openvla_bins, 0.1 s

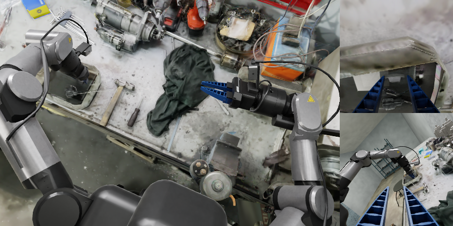R 107 -79 762, -97 -25 5, 19 -57 80, 28. L -367 -136 1042, 0 27 96, 91 39 -11, 43. Camera 996, 0 -27 -96

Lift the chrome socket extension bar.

128 128 128 128 128 128 70 128 126 115 128 128 128 113
